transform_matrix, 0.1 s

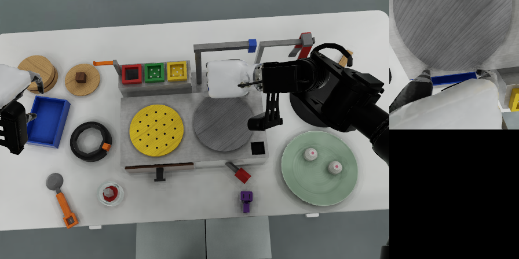R 487 -70 77, 19 -4 -98, 15 99 -1, 72, tips 0 106 197, 5 191 207, -15 120 159, -37 126 154, -58 132 150. L 430 315 217, 4 -19 -98, 96 -26 9, 42, tips 5 98 200, 7 173 213, 18 115 159, 40 119 155, 62 123 151. Camera 150 -4 866, 30 1 -95, -5 -100 -3
right matrix: -0.970 0.151 0.192 0.487 0.146 0.988 -0.042 -0.070 -0.196 -0.013 -0.981 0.077; gripper: 0.072; thumb: 0.000 0.106 0.197; index: 0.005 0.191 0.207; middle: -0.015 0.120 0.159; ring: -0.037 0.126 0.154; little: -0.058 0.132 0.150
left matrix: 0.275 0.961 0.036 0.430 0.945 -0.264 -0.191 0.315 -0.174 0.087 -0.981 0.217; gripper: 0.042; thumb: 0.005 0.098 0.200; index: 0.007 0.173 0.213; middle: 0.018 0.115 0.159; ring: 0.040 0.119 0.155; little: 0.062 0.123 0.151

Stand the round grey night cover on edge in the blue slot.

right matrix: -0.971 0.148 0.189 0.486 0.142 0.989 -0.042 -0.069 -0.193 -0.014 -0.981 0.075; gripper: 0.069
left matrix: 0.276 0.960 0.037 0.430 0.945 -0.264 -0.192 0.315 -0.175 0.088 -0.981 0.216; gripper: 0.040; index: 0.006 0.174 0.212
